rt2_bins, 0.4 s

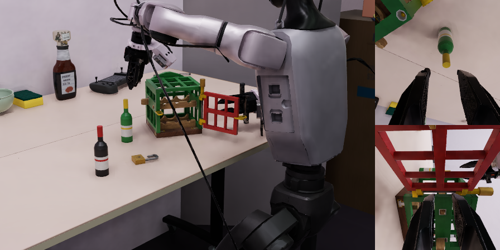R 239 -33 77, 35 94 -2, 0 2 100, 19. L 366 159 152, 20 8 -98, -52 86 -3, 29. Camera -585 954 466, 66 -68 -32, -72 -69 0

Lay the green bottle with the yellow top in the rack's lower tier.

0 128 128 128 128 128 128 197 131 132 125 134 124 122 162
